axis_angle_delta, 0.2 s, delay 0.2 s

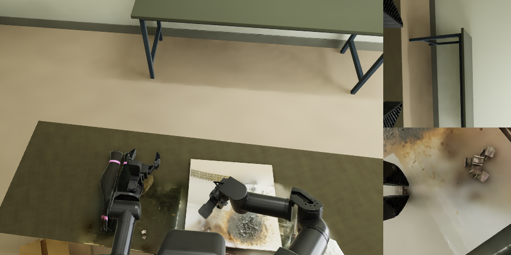R 349 -130 46, 0 -1 -100, 67 74 -1, 13. L 594 224 148, 96 -14 -26, -15 -99 -1, 105. Camera 27 4 1374, 50 0 -87, 0 -100 1

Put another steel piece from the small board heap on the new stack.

right position: 0.0 0.1 0.0; rotation: 0.43 -0.71 0.57 0.2; gripper: 2.6
